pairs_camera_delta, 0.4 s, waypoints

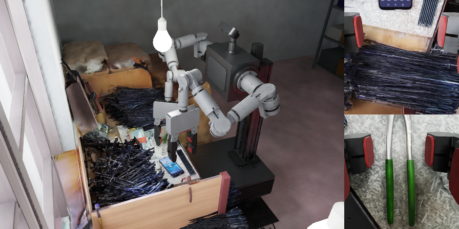R -39 189 1965, -6 94 34, -98 -11 15, 79. L 57 220 1664, 1 84 54, 88 -27 40, 106. Camera 1288, 0 -83 -56

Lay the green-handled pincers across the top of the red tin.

R: position x=-5 y=+1 z=+0 rotation rx=+0.3 ry=-0.1 rz=-0.1 grip=-19 | L: position x=+0 y=+0 z=+0
